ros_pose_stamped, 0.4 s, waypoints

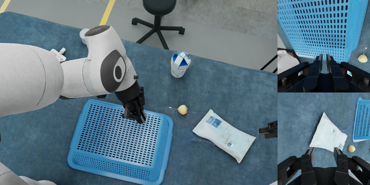R 398 -431 85, -12 67 -73, -9 73 68, 42. L 320 -6 167, -30 -42 -86, 95 -10 -28, 10. Camera 18 -76 1033, 40 10 -91, 24 -97 0
right_pose: {position: {x: 0.3976, y: -0.4306, z: 0.0846}, orientation: {x: 0.063, y: -0.928, z: -0.365, w: 0.039}}
right_gripper: {position: 0.0423}
left_pose: {position: {x: 0.3202, y: -0.0064, z: 0.1669}, orientation: {x: 0.694, y: 0.668, z: -0.263, w: 0.050}}
left_gripper: {position: 0.0098}

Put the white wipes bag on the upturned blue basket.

right_pose: {position: {x: 0.4034, y: -0.4456, z: 0.0766}, orientation: {x: 0.064, y: -0.932, z: -0.356, w: 0.024}}
right_gripper: {position: 0.0419}
left_pose: {position: {x: 0.3543, y: -0.0597, z: 0.1569}, orientation: {x: 0.780, y: 0.591, z: -0.196, w: 0.055}}
